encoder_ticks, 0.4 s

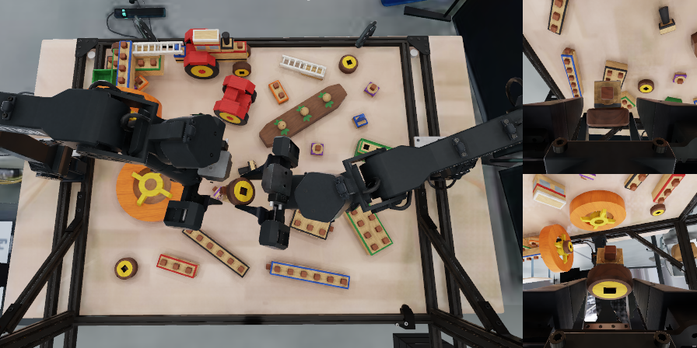R joints 19 91 70 -11 21 20, -94 8 251, 8 87 -49, -98 15 12, 51. L joints -8 97 99 -63 7 -1, -83 53 256, -19 -46 -87, 98 -18 -12, 56. Camera -172 -22 805, 20 0 -98, -1 -100 0
2269,3083,2850,1928,2283,2277,51,1956,3156,3178,1335,2130,2037,56

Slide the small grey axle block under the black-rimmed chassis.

2270,3083,2850,1928,2283,2277,11,1953,3166,3160,1363,2129,2032,55
